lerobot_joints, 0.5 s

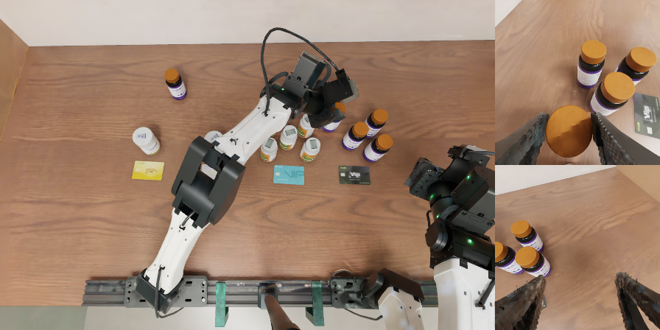R joints -24 48 30 -18 0 0, 266 -369 175, 74 -33 -58, -41 -91 0, 69. L joints -36 139 116 -22 33 29, 451 -185 116, 17 -78 -60, -98 -20 -2, 40. Camera 63 39 788, 33 2 -94, 0 -100 -2
{"right_j1.pos": -23.7, "right_j2.pos": 48.2, "right_j3.pos": 30.4, "right_j4.pos": -17.9, "right_j5.pos": -0.4, "right_j6.pos": -0.1, "right_grip.pos": 73, "left_j1.pos": -36.3, "left_j2.pos": 139.0, "left_j3.pos": 116.0, "left_j4.pos": -21.6, "left_j5.pos": 32.8, "left_j6.pos": 28.7, "left_grip.pos": 42}

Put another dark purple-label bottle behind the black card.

{"right_j1.pos": -23.7, "right_j2.pos": 48.2, "right_j3.pos": 30.4, "right_j4.pos": -17.9, "right_j5.pos": -0.4, "right_j6.pos": -0.1, "right_grip.pos": 73, "left_j1.pos": -36.7, "left_j2.pos": 140.0, "left_j3.pos": 115.0, "left_j4.pos": -21.0, "left_j5.pos": 34.7, "left_j6.pos": 29.1, "left_grip.pos": 0}
